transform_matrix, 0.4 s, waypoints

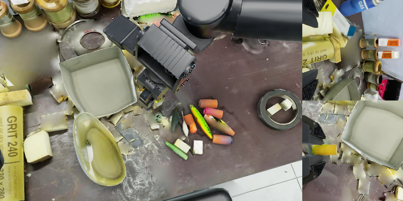R 385 -72 99, 6 5 -100, 54 -84 -1, 20. L 374 331 144, 79 -22 -57, -26 -96 0, 82. Camera 167 -3 767, 30 -8 -95, -26 -97 0
right matrix: 0.840 0.539 0.062 0.385 0.537 -0.842 0.047 -0.072 0.077 -0.007 -0.997 0.099; gripper: 0.020
left matrix: 0.548 -0.264 0.794 0.374 -0.149 -0.965 -0.218 0.331 0.823 0.001 -0.568 0.144; gripper: 0.082

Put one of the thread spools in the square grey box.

right matrix: 0.833 0.533 0.147 0.447 0.522 -0.846 0.112 0.026 0.184 -0.017 -0.983 0.094; gripper: 0.009
